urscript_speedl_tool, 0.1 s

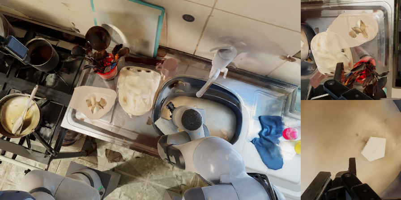R 119 1181 206, -5 97 22, -69 -19 70, 57. L -370 674 272, 19 97 -16, -93 23 30, 88. Camera 1368, 0 97 23, 100 0 0

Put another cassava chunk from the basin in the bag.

speedl(in_tool([0.000, 0.002, 0.024, 0.00, 0.00, 0.00]), a=5) # right
rq_move(88) # right
speedl(in_tool([0.000, 0.000, 0.000, 0.00, 0.00, 0.00]), a=5) # left
rq_move(0) # left
